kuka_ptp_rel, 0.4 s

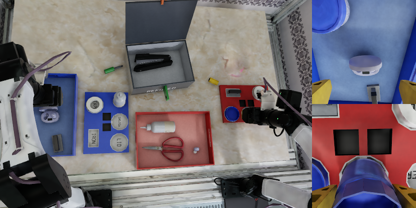R joints -13 84 44 -34 -3 -11, 280 -361 41, 28 -2 -96, -2 -100 2, 56. L joints 21 106 88 -72 0 17, 328 416 111, 0 1 -100, 3 -100 -1, 72. Camera 153 202 860, 20 -19 -96, -5 -98 19

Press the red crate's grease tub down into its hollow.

R: PTP_REL {A1 1.15, A2 7.06, A3 6.35, A4 -5.92, A5 1.69, A6 0.41}
R: GRIP(15.6)
L: PTP_REL {A1 0.07, A2 -0.09, A3 -0.03, A4 -0.21, A5 0.02, A6 0.04}
L: GRIP(71.7)
